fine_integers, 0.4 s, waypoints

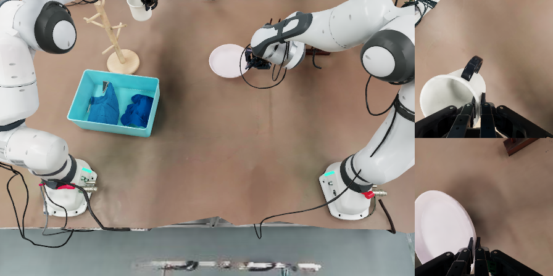R 482 -172 78, 15 38 -92, -35 -85 -40, 5. L 701 271 193, 7 10 -99, -58 -81 -12, 8. Camera -282 10 1094, 39 0 -92, 1 -100 1
48247,-17185,7787,-26811,5231,-1012,488,70068,27148,19253,-28841,9227,-493,830

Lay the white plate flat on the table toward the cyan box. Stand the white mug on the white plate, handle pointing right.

51591,-9932,5672,-26709,5533,-1249,18,64604,19091,18550,-26745,13669,-933,43
